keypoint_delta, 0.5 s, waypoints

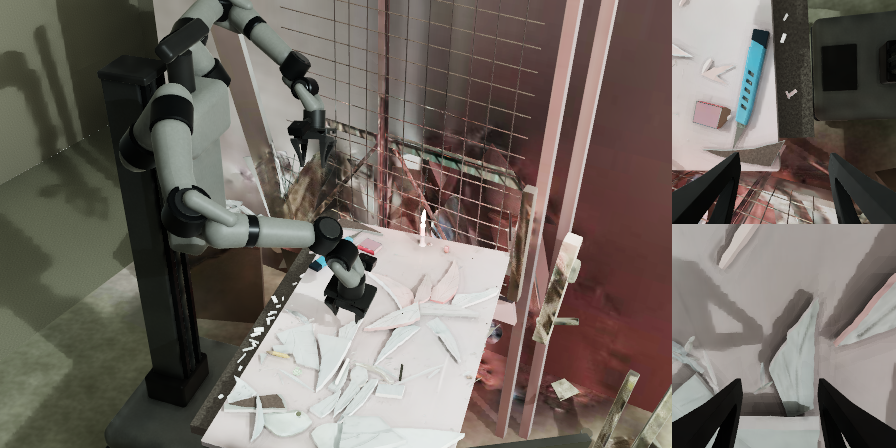R 25 1174 1357, -7 97 23, 92 15 -37, 47. L -59 1020 1766, -3 90 -43, -91 15 38, 56. Camera 1231, 0 56 83, 100 0 0

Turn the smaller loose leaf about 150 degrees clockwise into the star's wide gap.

R501500499497501501505501497 L599550409486502524508532584
